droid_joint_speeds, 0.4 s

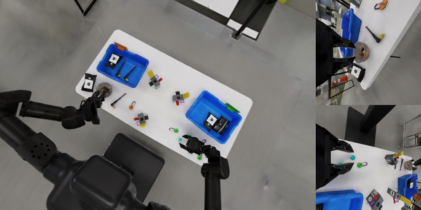R joints -8 -60 28 -98 -3 2 67, 334 -243 60, -6 57 -82, 99 11 0, 43. L joints -64 85 -121 -131 -85 31 -63, 325 393 92, 57 34 -75, -52 86 -1, 33. Camera 292 -82 1152, 15 9 -98, 52 -85 0

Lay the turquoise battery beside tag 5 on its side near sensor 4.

[-0.02, 0.07, 0.05, 0.09, 0.06, -0.04, -0.02, 0.58, 0.00, 0.00, 0.00, 0.00, 0.00, 0.00, 0.00, 0.68]
